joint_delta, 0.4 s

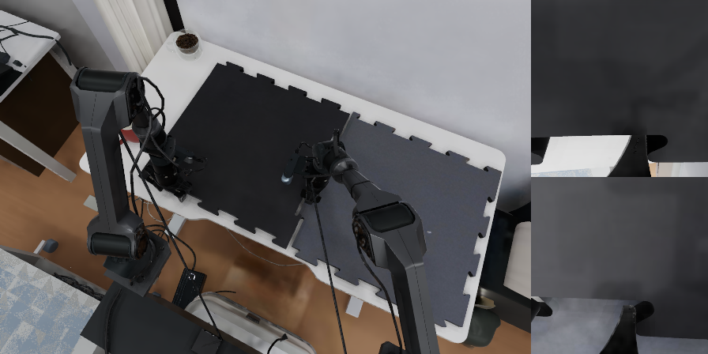R joints 38 153 -110 3 53 -54, 355 7 40, -6 1 -100, 100 3 -6, 65. L joints 20 130 -38 11 13 10, 182 375 27, -23 -4 -97, -5 -100 5, 66. Camera 6 -2 964, 33 15 -93, 41 -91 0

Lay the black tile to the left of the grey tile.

R498488516501487509459 L496496509504482482459
